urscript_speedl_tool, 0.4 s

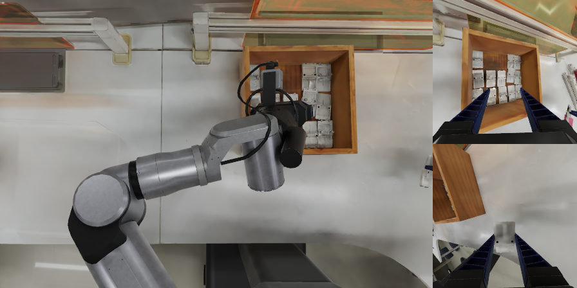R 590 796 -25, -42 88 22, 87 46 -17, 44. L 187 747 136, 35 80 48, 92 -40 0, 71. Camera 952, 2 100 5, 100 -2 0

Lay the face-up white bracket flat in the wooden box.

speedl(in_tool([0.009, -0.116, -0.003, 0.34, -0.03, -0.01]), a=5) # right
rq_move(186) # right
speedl(in_tool([-0.015, 0.001, -0.023, -0.29, 0.05, -0.17]), a=5) # left
rq_move(78) # left
